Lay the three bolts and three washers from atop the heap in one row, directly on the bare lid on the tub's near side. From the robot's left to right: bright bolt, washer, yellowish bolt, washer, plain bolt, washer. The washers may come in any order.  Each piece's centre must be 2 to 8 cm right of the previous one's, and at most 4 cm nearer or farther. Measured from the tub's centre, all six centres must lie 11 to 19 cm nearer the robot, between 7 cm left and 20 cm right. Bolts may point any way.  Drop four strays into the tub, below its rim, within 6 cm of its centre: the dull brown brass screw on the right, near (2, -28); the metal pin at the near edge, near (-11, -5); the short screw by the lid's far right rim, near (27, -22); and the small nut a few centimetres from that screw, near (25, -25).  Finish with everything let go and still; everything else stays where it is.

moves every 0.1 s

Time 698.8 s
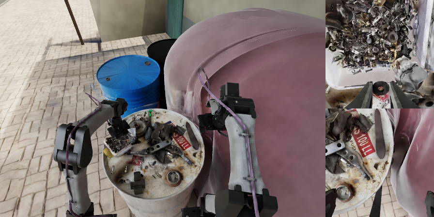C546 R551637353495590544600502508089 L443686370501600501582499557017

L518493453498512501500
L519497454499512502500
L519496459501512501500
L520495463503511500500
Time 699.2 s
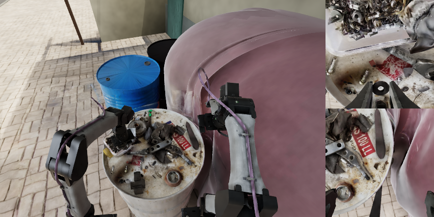C546 R551637353495590544600502508089 L451686355499600497588502547017

L519498464504510500500
L519502464504510500500
L517505466504509501500
L512518476504508501500
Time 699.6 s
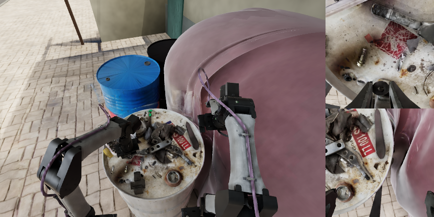C546 R551637353495590544600502508089 L458687342499600498593501536017

L507529487504508501500
L503535494504508501500
L502537500505509500500
L502540503505510500500
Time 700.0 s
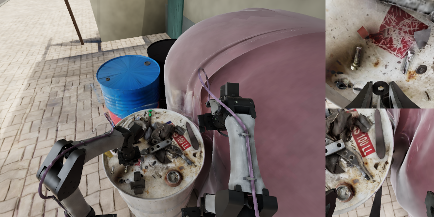C546 R551637353495590544600502508089 L459697338499600499595501530017

L501537504504509501500
L501531505504508501500
L502521505504507501500
L501516504503505501500
